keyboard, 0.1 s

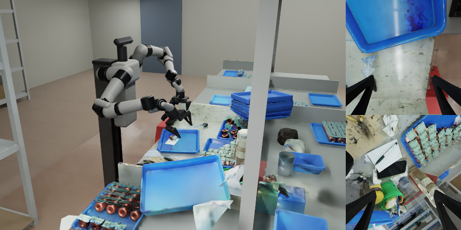R 59 588 1394, 55 83 7, 64 -47 61, 89. L 51 669 1928, 2 100 -1, -94 2 35, 90. Camera 823, 0 34 94, 100 0 0

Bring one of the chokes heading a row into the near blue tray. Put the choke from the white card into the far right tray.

R> d12 f11 w12 q1 j1 x1 L> x1
